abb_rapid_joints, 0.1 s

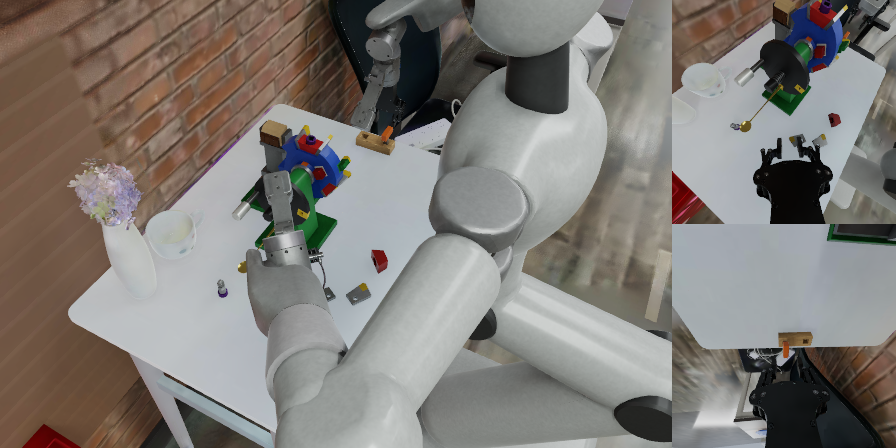R joints 114 62 -136 -112 9 43 63, 361 -342 128, 6 -23 -97, 100 8 4, 37. L joints -94 83 122 -132 -76 27 -1, 317 146 151, 35 -55 -75, -76 -64 11, 27. Camera -76 710 983, 32 -60 -73, -88 -47 0
T_ROB_R: MoveAbsJ [113.8,61.7,-135.9,-112.2,9.3,43.1,62.6], vmax, fine, tool0;
T_ROB_R: g_MoveTo 37.0;
T_ROB_L: MoveAbsJ [-93.5,82.7,122.3,-131.7,-76.0,27.4,-1.5], vmax, fine, tool0;
T_ROB_L: g_MoveTo 27.2;

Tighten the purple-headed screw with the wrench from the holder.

T_ROB_R: MoveAbsJ [112.0,62.2,-136.2,-111.0,8.9,42.2,61.0], vmax, fine, tool0;
T_ROB_R: g_MoveTo 37.9;
